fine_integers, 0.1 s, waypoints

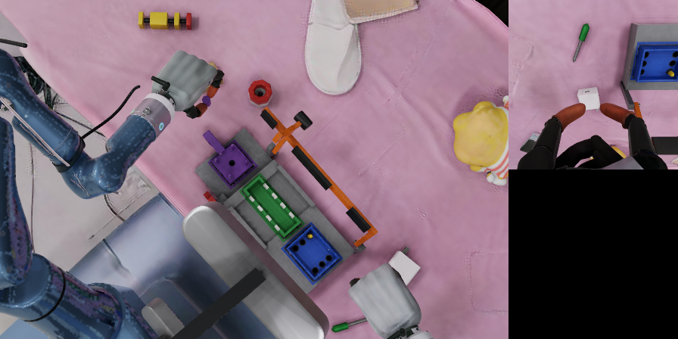R 353 -169 138, 27 -2 -96, 3 100 -1, 19, tips 28 105 111, 23 121 137, 4 69 73, -14 77 68, -33 79 67. L 373 284 114, 7 -25 -97, 95 31 -2, 14, tips -18 98 110, -2 112 146, 7 71 81, 25 77 72, 45 80 77. Camera 223 -9 1374, 10 11 -99, 74 -67 0
35261,-16946,13848,453,28691,-160,1900,2843,10542,11141,2267,12098,13734,361,6913,7340,-1359,7727,6753,-3251,7940,6731,37258,28422,11429,17132,23753,-2438,1385,-1816,9755,11050,-222,11160,14558,704,7129,8064,2474,7683,7155,4504,7960,7708

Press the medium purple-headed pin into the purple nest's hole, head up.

35305,-16893,13872,475,28748,-189,2409,2840,10607,11023,2267,11965,13691,361,6913,7340,-1359,7729,6746,-3251,7940,6729,35776,26065,11606,17202,23715,-2430,0,-1816,9753,11055,-222,11153,14555,704,7130,8061,2474,7683,7155,4506,7960,7717
